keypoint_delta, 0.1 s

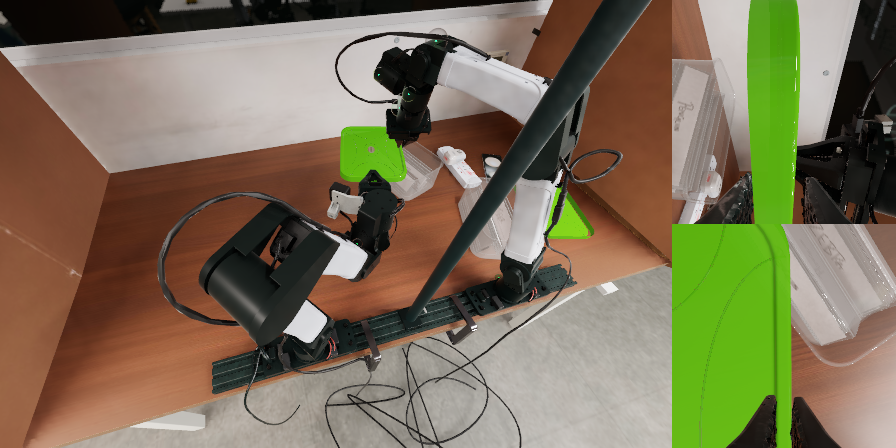R 173 442 617, 3 95 32, 100 -2 -4, 8. L 88 451 489, 6 3 100, -1 -100 3, 22. Camera 667, 0 79 61, 100 0 0

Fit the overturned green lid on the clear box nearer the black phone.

R500500500508500500492500500 L500500501500476501500523499
